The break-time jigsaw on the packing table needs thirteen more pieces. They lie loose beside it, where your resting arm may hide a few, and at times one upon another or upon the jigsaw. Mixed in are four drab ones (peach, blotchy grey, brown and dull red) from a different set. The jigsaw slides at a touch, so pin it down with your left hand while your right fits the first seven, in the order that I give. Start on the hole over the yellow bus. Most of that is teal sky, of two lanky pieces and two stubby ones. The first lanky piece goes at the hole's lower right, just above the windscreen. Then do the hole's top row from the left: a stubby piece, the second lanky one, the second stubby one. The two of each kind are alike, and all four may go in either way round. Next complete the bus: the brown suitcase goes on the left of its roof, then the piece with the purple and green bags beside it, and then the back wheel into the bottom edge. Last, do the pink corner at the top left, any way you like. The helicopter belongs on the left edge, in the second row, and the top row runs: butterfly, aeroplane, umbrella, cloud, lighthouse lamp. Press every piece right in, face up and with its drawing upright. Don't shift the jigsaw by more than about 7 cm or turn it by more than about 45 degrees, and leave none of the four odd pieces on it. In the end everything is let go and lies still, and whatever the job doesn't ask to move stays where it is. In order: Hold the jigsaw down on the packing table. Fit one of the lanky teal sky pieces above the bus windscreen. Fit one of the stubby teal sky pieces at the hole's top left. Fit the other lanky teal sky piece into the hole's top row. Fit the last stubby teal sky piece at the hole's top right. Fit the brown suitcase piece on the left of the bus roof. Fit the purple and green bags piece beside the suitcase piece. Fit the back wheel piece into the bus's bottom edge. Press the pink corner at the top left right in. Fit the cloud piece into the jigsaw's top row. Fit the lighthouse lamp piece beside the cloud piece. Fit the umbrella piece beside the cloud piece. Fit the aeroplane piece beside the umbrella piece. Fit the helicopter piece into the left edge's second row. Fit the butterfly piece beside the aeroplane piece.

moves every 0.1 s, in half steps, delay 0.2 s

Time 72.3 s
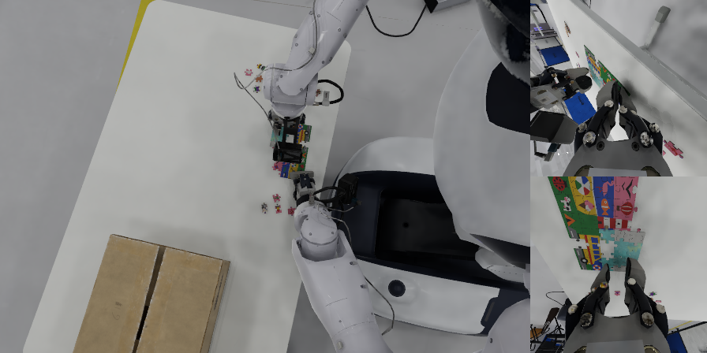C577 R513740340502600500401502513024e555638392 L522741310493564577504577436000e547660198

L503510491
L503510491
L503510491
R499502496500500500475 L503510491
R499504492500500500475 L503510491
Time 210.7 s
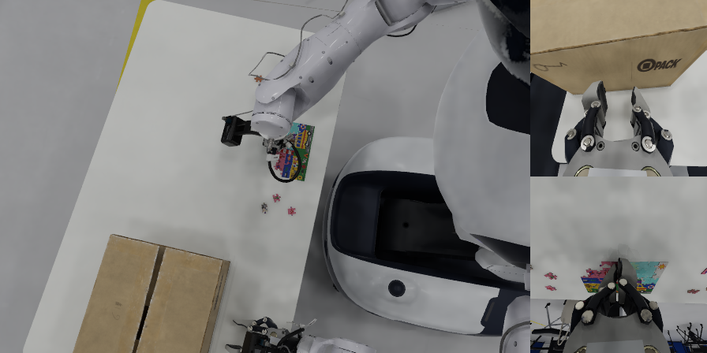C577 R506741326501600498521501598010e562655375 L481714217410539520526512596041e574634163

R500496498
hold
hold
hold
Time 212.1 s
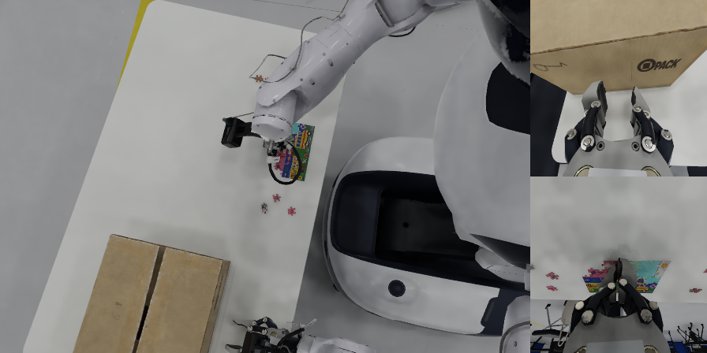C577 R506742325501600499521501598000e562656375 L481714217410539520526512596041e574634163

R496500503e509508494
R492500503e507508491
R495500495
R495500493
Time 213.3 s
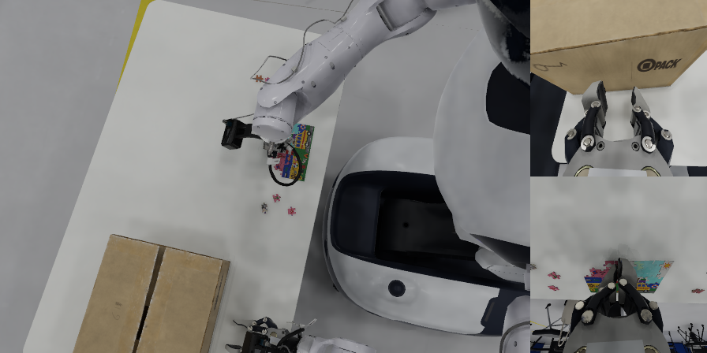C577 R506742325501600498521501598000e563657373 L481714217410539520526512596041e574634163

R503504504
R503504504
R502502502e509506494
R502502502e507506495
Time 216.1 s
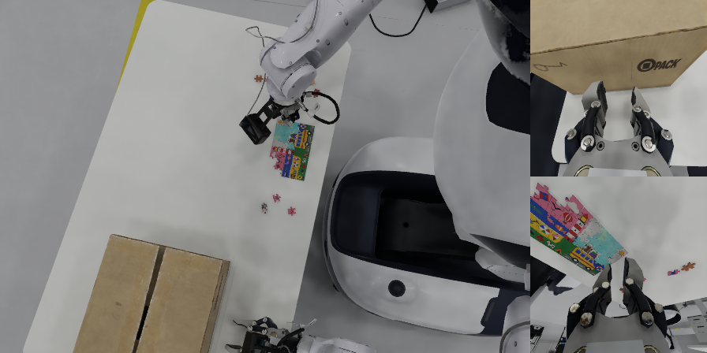C577 R514736350503600498424504565018e568642396 L481714217410539520526512596041e574634163

R509502580505434503500
R508504564504446501500
R503504544504464501500
R498502529502478502500
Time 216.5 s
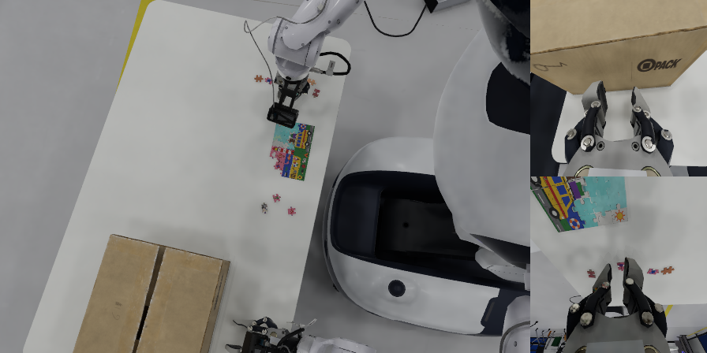C577 R517738364503600500403503526018e570635403 L481714217410539520526512596041e574634163

R494500515503488504500
R491498509
R492496503
R492496503
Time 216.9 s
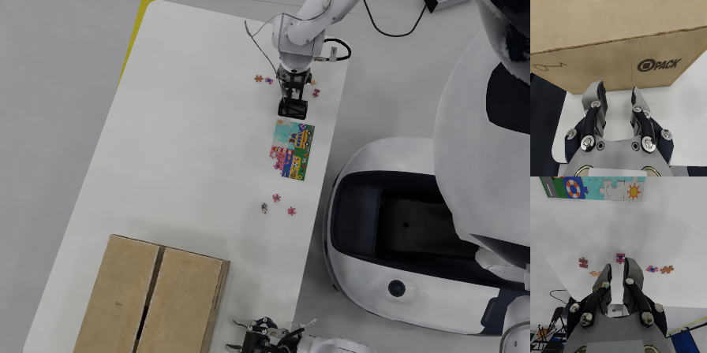C577 R518738366503600500402503519018e571634404 L481714217410539520526512596041e574634163

R492496503
R492496503
R494498503
R496498501
hold
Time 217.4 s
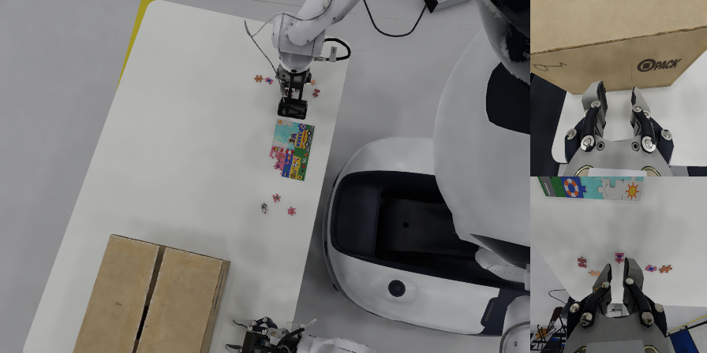C577 R517738366502600501402502518018e571634404 L481714217410539520526512596041e574634163

hold
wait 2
R500512500
R500522500
R502522498
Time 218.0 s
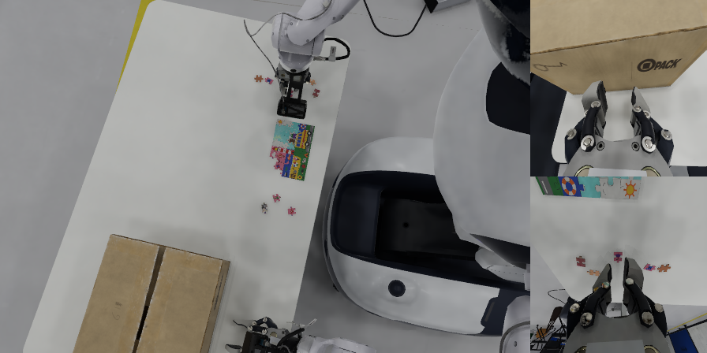C577 R516739367501600501402501518018e571634404 L481714217410539520526512596041e574634163

R504518497
R504514499
R506512499
R506508499500500498490
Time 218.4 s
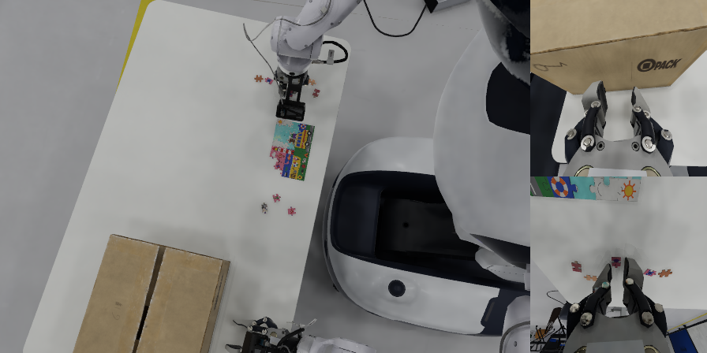C577 R516742367501600501402501518018e570635403 L481714217410539520526512596041e574634163

R504504497500500498490
R504504499498500498494
R504502499
R504502499
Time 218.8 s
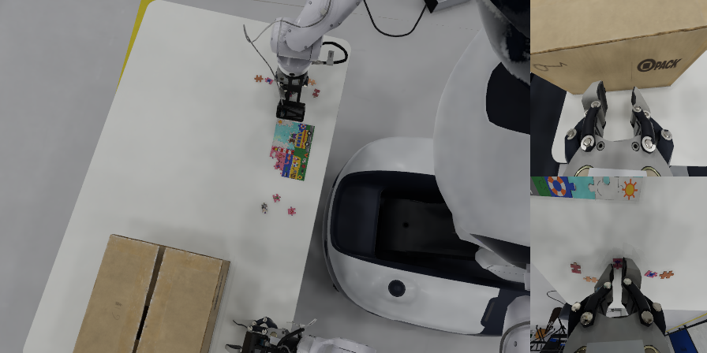C577 R516742367502600501402501518012e570636403 L481714217410539520526512596041e574634163

R504504499
R504502497
R502500498
R502492498
R502484500
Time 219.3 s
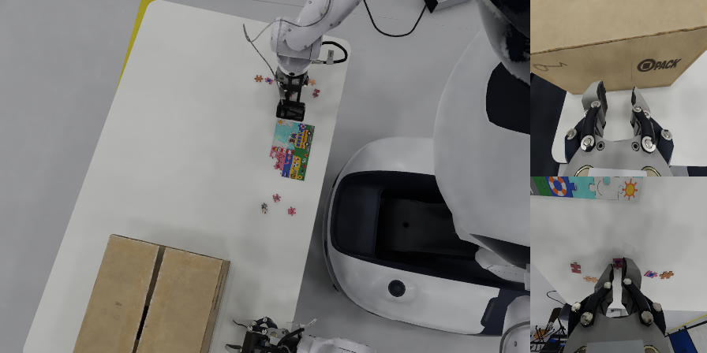C577 R516742366502600500402502518012e570635403 L481714217410539520526512596041e574634163

R500478502
R499476504
R496486503
R496496503
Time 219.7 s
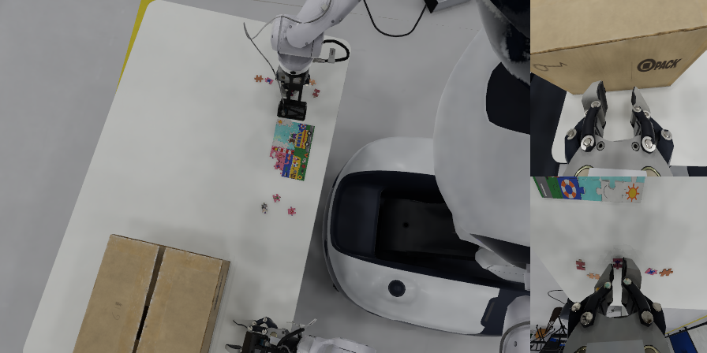C577 R517738366502600500402502518012e571634404 L481714217410539520526512596041e574634163

hold
hold
R496496488502514500500
R494492475502528500500
R485492430498558502500
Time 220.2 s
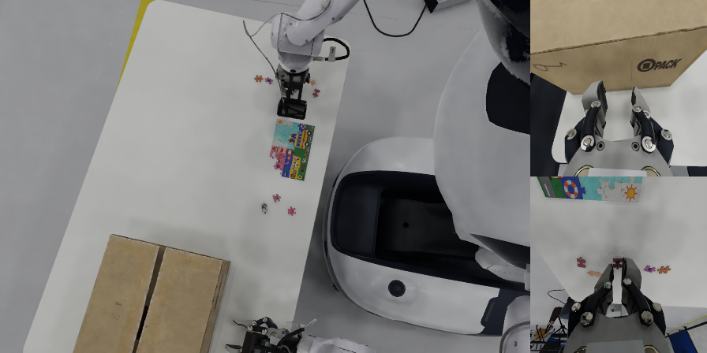C577 R516737365502600501403502526012e569636402 L481714217410539520526512596041e574634163

R480494400498584500500
R481498382496590499500
R482504385496590501500
R484508385496590501500
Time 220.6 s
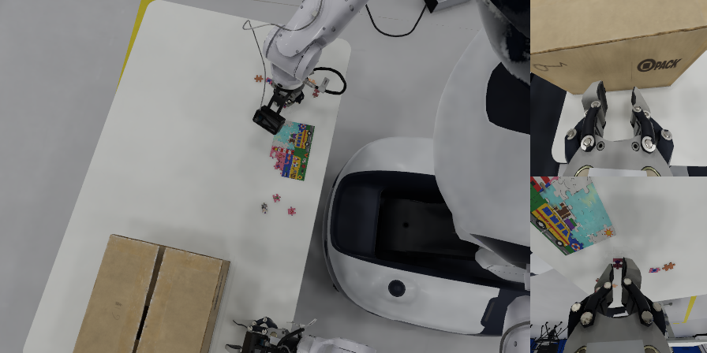C577 R512736350501600501430500572012e566642395 L481714217410539520526512596041e574634163

R483510383496590499500
R484514389496586499500
R485518395498582498500
R490520427498556498500
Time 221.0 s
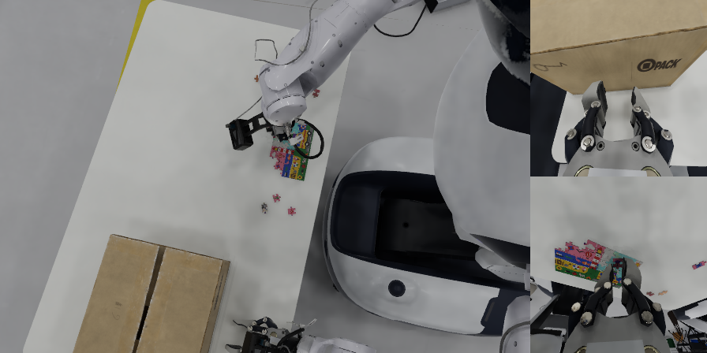C577 R507737328500600499492501600012e562652381 L481714217410539520526512596041e574634163

R496518450498532498500
R501514482500516498500
R502510489
R500506498
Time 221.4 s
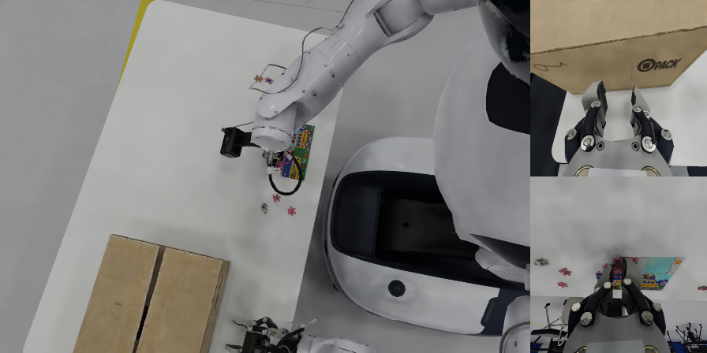C577 R505741318501600499521501598012e561658370 L481714217410539520526512596041e574634163

hold
hold
hold
R502502498
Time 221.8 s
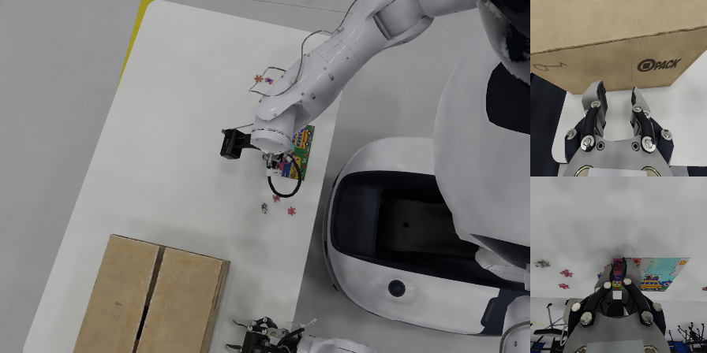C577 R506741318501600499521501598012e561658369 L481714217410539520526512596041e574634163

hold
hold
hold
hold
hold
R500500500500500500504
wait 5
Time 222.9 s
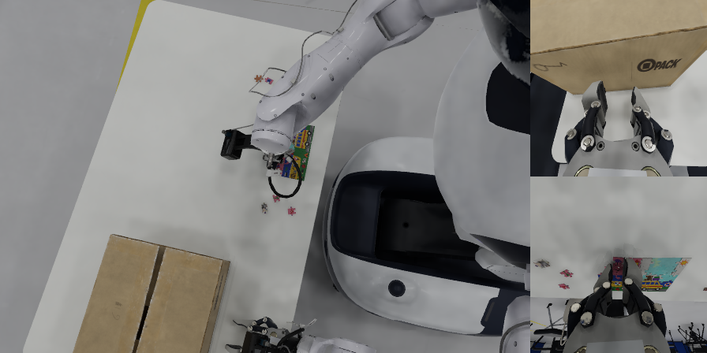C577 R506741318501600499521501598015e561658369 L481714217410539520526512596041e574634163

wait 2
R500498500
R500494500
R494494501500500500484
R489498506500500502484
R491500506500500502493
R494502503
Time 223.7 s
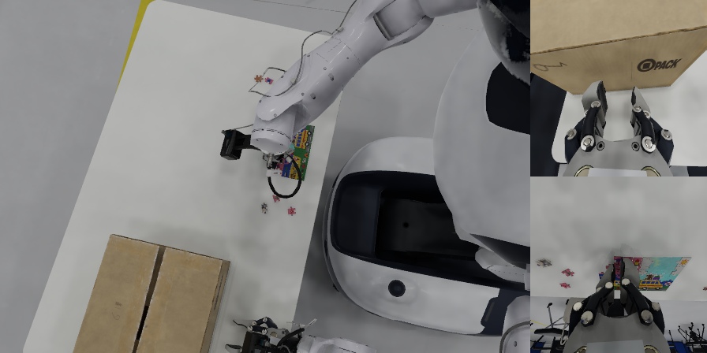C577 R505741318501600498521502598000e561658369 L481714217410539520526512596041e574634163

R498506500
R500506500
R500506500
R502506502
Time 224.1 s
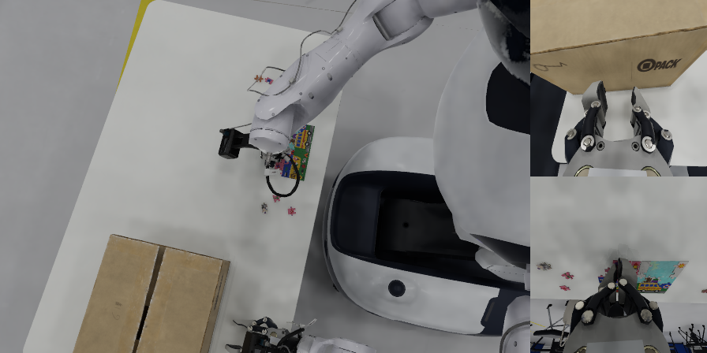C577 R504742318500600498521502598000e561658368 L481714217410539520526512596041e574634163

R507506503e511508494
R507504503e511508494
R506504501
R506504501
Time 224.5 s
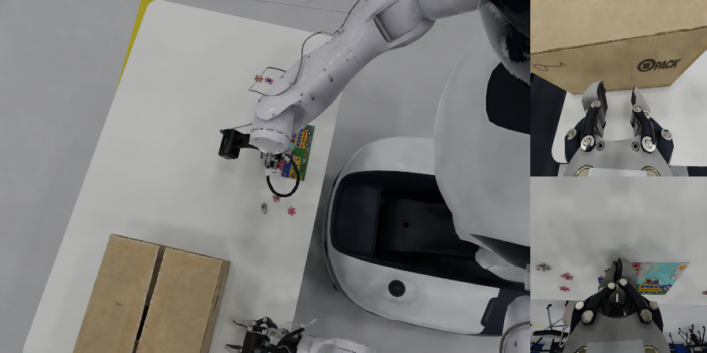C577 R504742318499600498521502598000e562659368 L481714217410539520526512596041e574634163

R507504503
R507504503
R506504501
R506504501
R506504501
R506504501
R506504501
R506504501
R507504503
R507504503
R504502501
R500500500
R504500497
R504500497
R504502499
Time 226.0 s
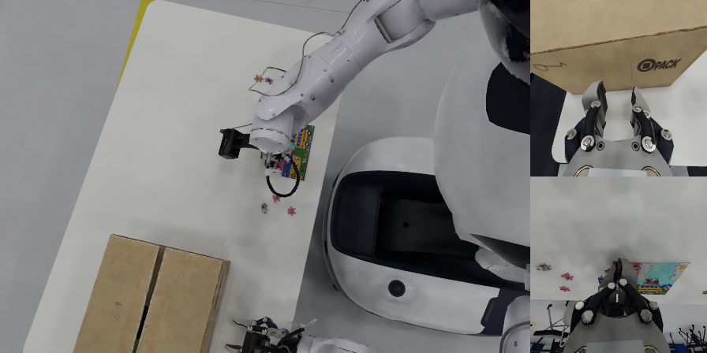C577 R504742318500600498522502598000e562659367 L481714217410539520526512596041e574634163

R504502501
R503502504
R501500504
R498500502
hold
R496500501
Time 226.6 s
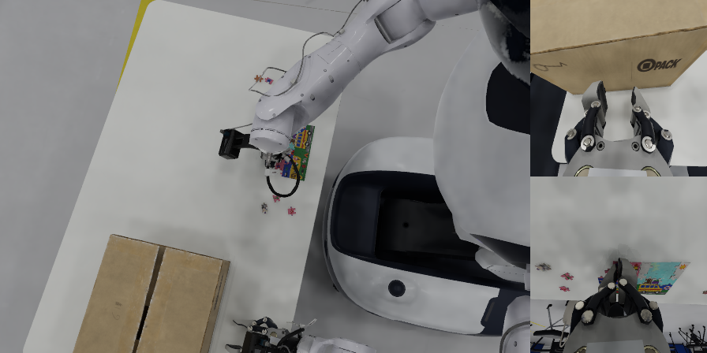C577 R504742318500600498521502598000e562659367 L481714217410539520526512596041e574634163

R496500499
R498500498
R500500498e507506491
R502500500e509506492
R502502502
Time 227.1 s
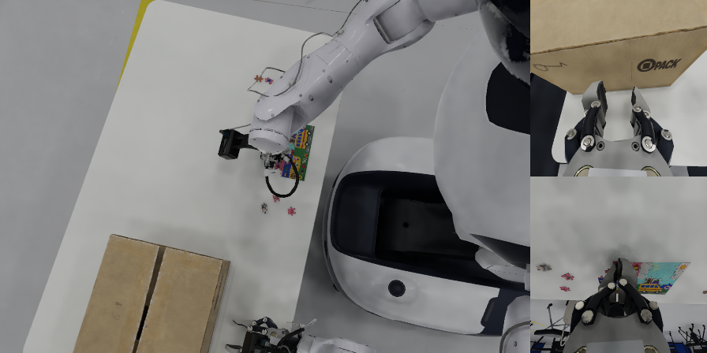C577 R504742318500600499521501598000e562659367 L481714217410539520526512596041e574634163

R505502503
R507504505
R507504505
R505504505
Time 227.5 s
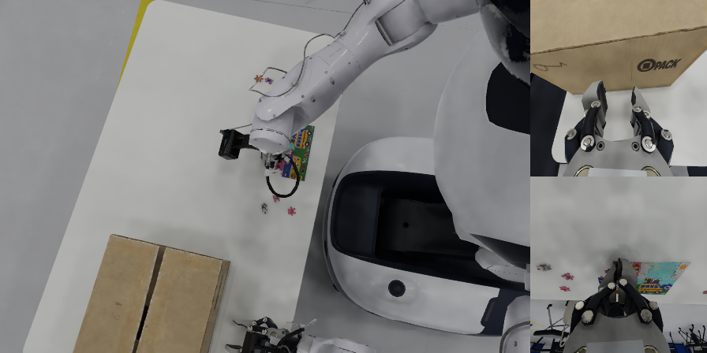C577 R504742318500600498521502598000e563660366 L481714217410539520526512596041e574634163

R505504505
R505504505
R505504505
R505504505
R505504505
R505504505
R505504505
R505504503
R503504504
R503504506
R505504505
R500500502
R498498498
R498494498
R498492498
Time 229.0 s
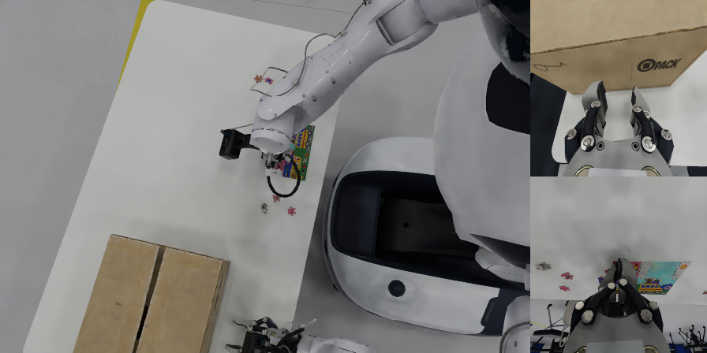C577 R505742318500600498521502598000e563660367 L481714217410539520526512596041e574634163

R500488500500500500520
R502486502500500500520
R499490504500500502515
R496496503
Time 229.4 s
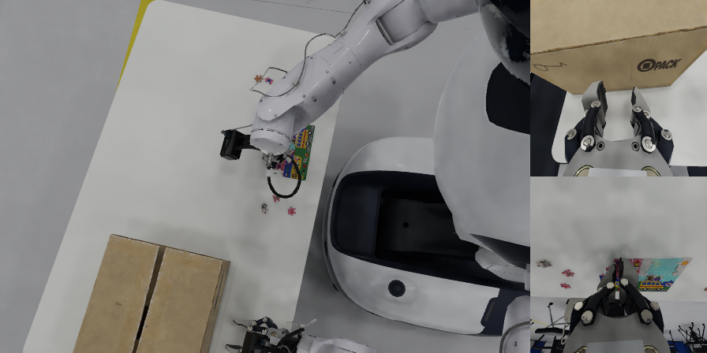C577 R506740317501600498522502598017e563660367 L481714217410539520526512596041e574634163

R494498503
R496498503
R496498503
R496498503
R496498501
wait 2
R496502499500500500481
R494504499500500500481
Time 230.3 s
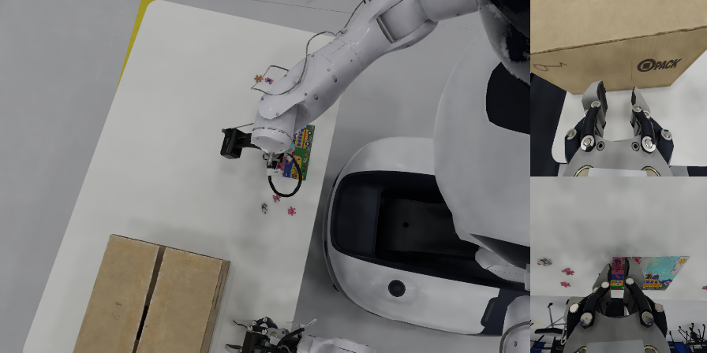C577 R505740318501600498522502598019e563659367 L481714217410539520526512596041e574634163

R495506497500498500490
R497506496
R499506496
R501506496
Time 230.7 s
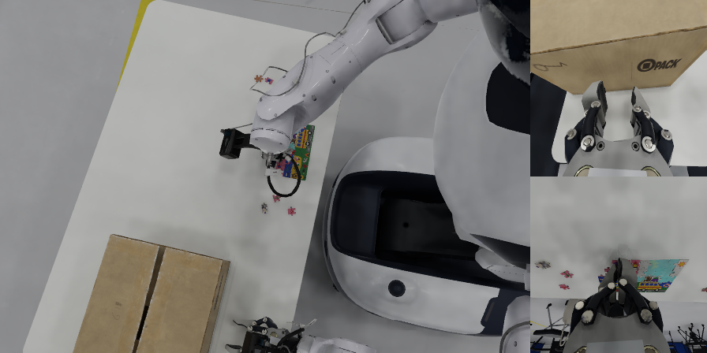C577 R505742318500600499521501598000e563660367 L481714217410539520526512596041e574634163

R501502496
R502502498
R498500500500492498500
R496500503500484498500
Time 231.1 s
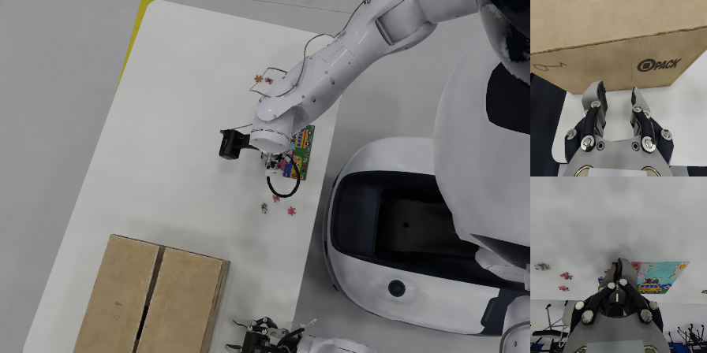C577 R504742318500600499520501598000e563659367 L481714217410539520526512596041e574634163

R496500501500490500500
R497500496
R501502496
R503500493
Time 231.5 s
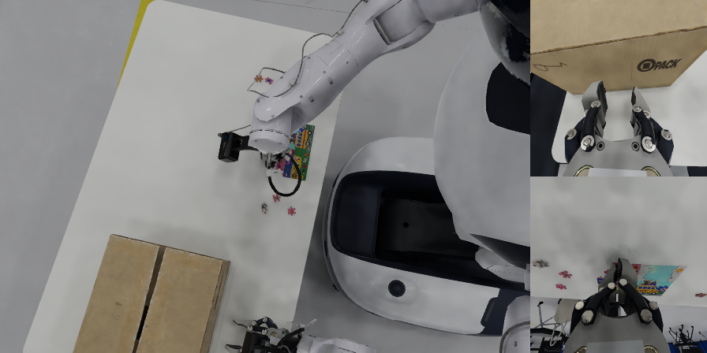C577 R504742318501600499514501599000e562659367 L481714217410539520526512596041e574634163

R507500495
R508502497
R508502501
R507502505
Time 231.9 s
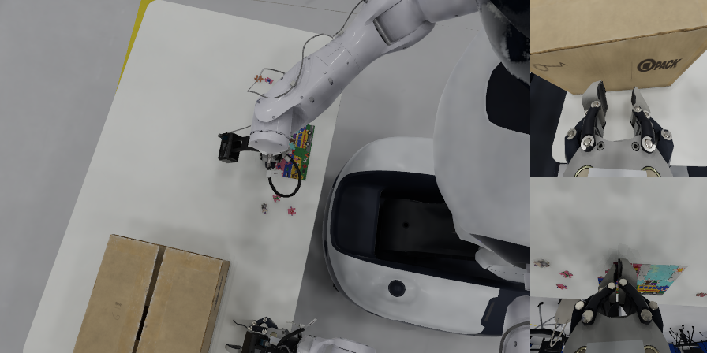C577 R504742318500600498514502599000e562659367 L481714217410539520526512596041e574634163

R503502504
R501502504
R500502500
R500502498
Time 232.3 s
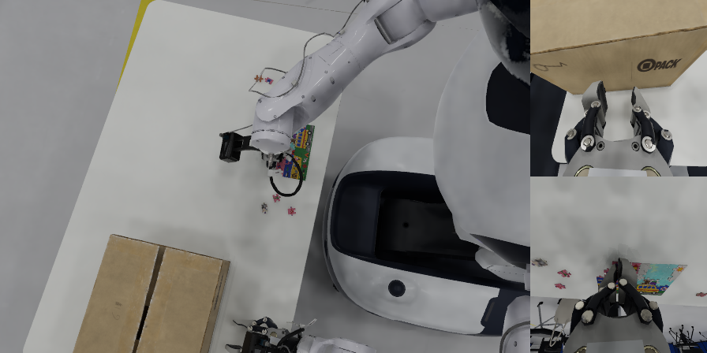C577 R504742318500600498514501599000e562659367 L481714217410539520526512596041e574634163

R502504500
R506504501
R506504501
R506504501
R506504501
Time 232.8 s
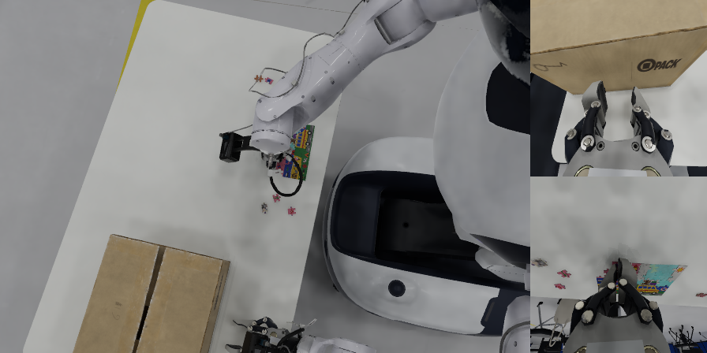C577 R504742318500600498514502599000e562659367 L481714217410539520526512596041e574634163

R504504501
R504504501
R504504501
R504504501
R504504501
R504504501
R504504501
R504504501
R504504501
R504504501
R500500500
R496496499
R496490499
R494484499
R494478491500484500524
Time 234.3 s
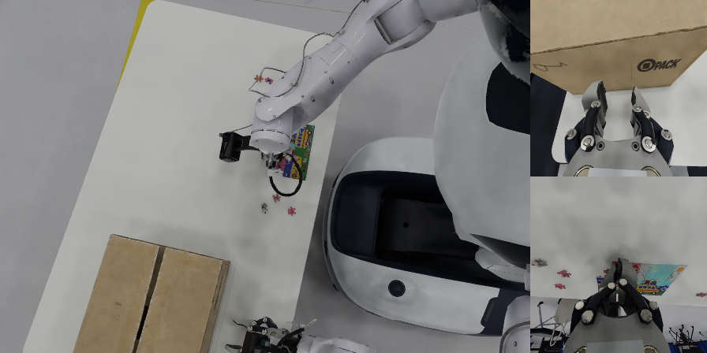C577 R505741318502600498514501599000e562659367 L481714217410539520526512596041e574634163

R498476486500468502524
R505474465500438502518
R512474449500416502500
R513478439498410502500
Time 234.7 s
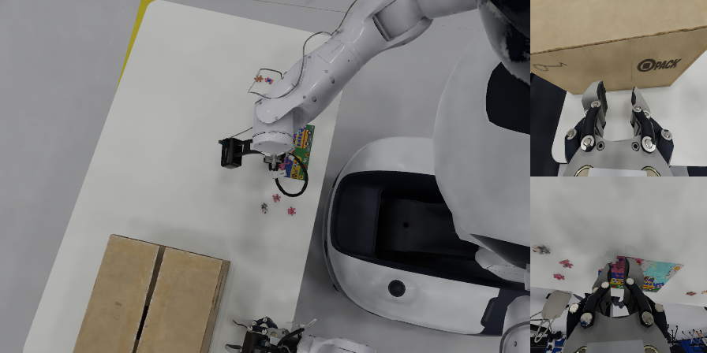C577 R506738315503600499488501599023e559657368 L481714217410539520526512596041e574634163

R514484435498410502500e449468488
R516490435500410502500e446466480
R511492440501408504500
R512496437501410504500
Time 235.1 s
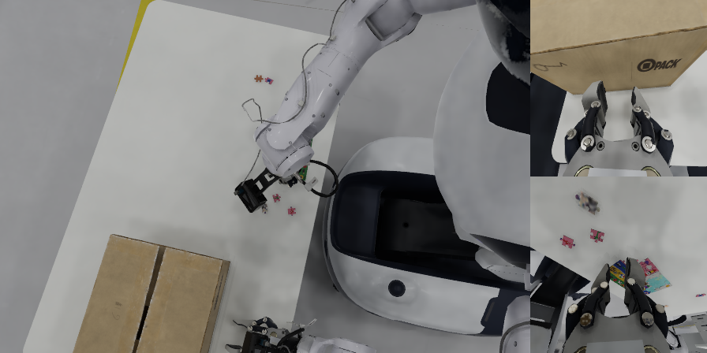C577 R512736301503600500423503564023e550652364 L481714217410539520526512596041e574634163

R514500437500412502500
R511502444498424502500
R507504454498436502500e466474465
R503504471500458502500e472476474
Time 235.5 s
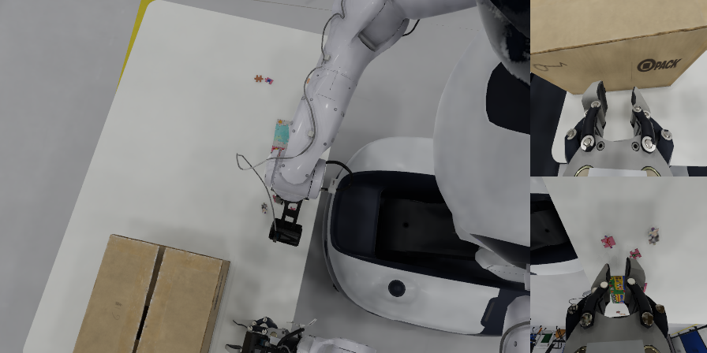C577 R516738290503600500400503509023e544648358 L481714217410539520526512596041e574634163

R495500483503474504500
R494498491500488502500
R495496493
R493496497
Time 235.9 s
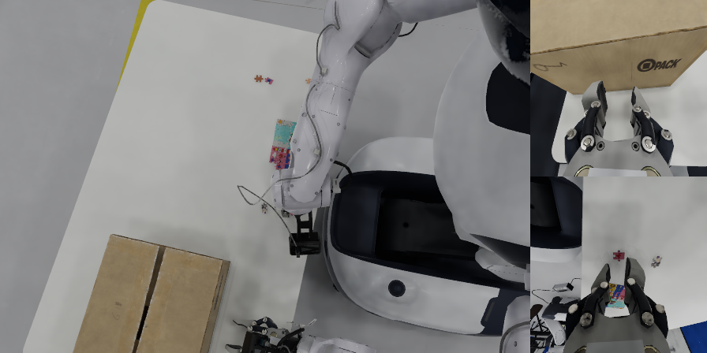C577 R517738287503600501400503493023e541646354 L481714217410539520526512596041e574634163

R493496497
R495496497
R495496497
R497496496
R499496496
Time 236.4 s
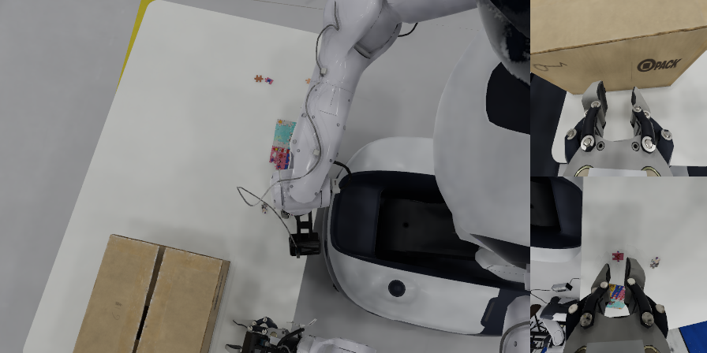C577 R516738287502600501400502493023e541646354 L481714217410539520526512596041e574634163

hold
hold
hold
hold
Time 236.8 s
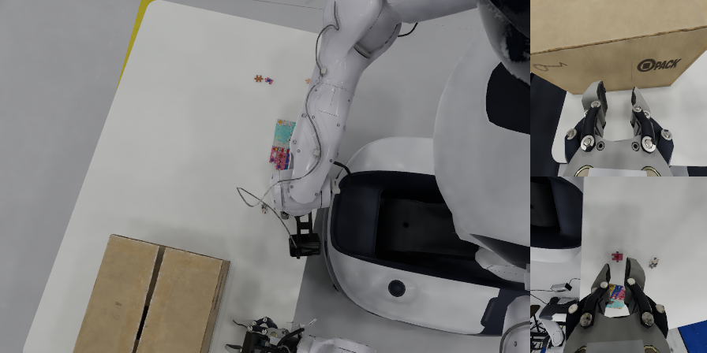C577 R516738286502600501400502492023e541646354 L481714217410539520526512596041e574634163

R500512500
R500522502
R503524504
R504518501
R504512499
R506510501
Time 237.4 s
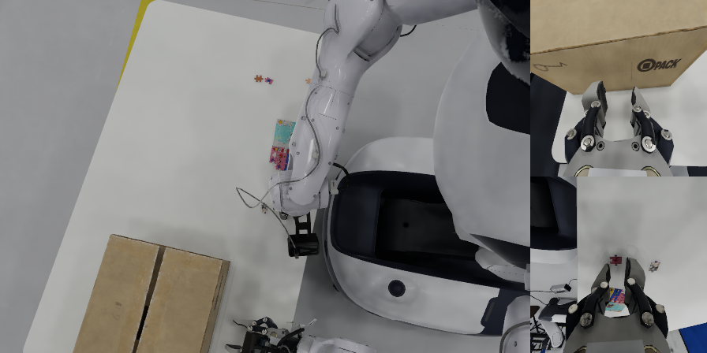C577 R516741287502600501400502493023e541647353 L481714217410539520526512596041e574634163

R504508501500500500489
R504506501500500500489
R502504502500500500493
R502504502e494494499
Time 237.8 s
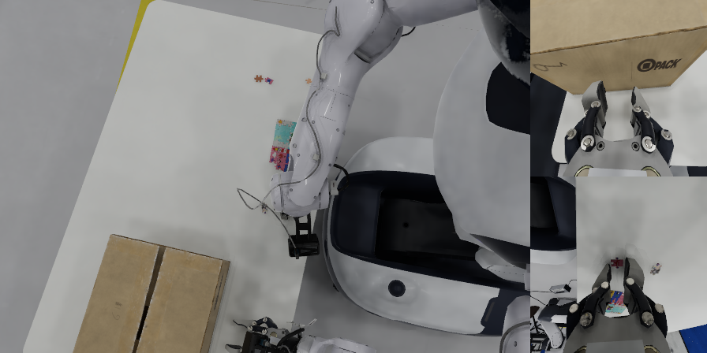C577 R516742286502600501400502492017e541647352 L481714217410539520526512596041e574634163

R504504501
R502504502
R502502502502500500506
R502500500
